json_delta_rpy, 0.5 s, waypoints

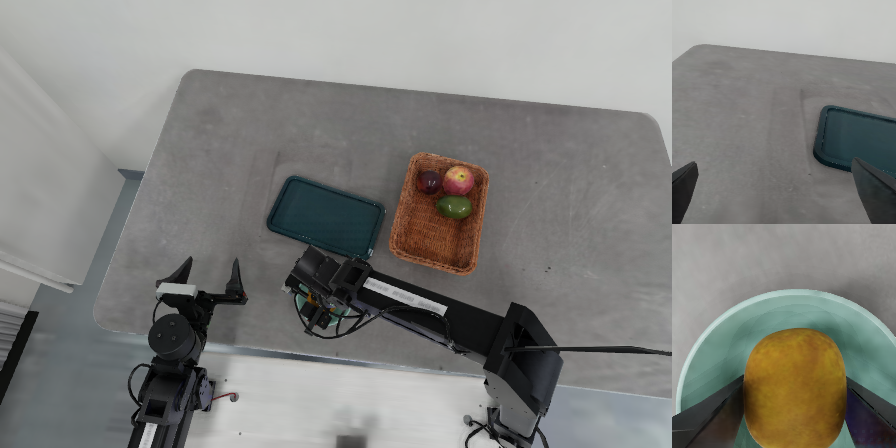R 210 74 47, 11 21 -97, 91 -42 1, 53. L 240 299 126, 97 1 -22, 3 -100 9, 91. Camera 33 45 839, 41 2 -91, 9 -100 2

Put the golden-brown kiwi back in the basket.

{"right": {"position": {"x": 1.0, "y": 0.1, "z": 67.1}, "rotation": {"roll": 0.2, "pitch": 0.0, "yaw": 0.1}, "grip": 0.42}, "left": {"position": {"x": 0.0, "y": 0.0, "z": -0.1}}}
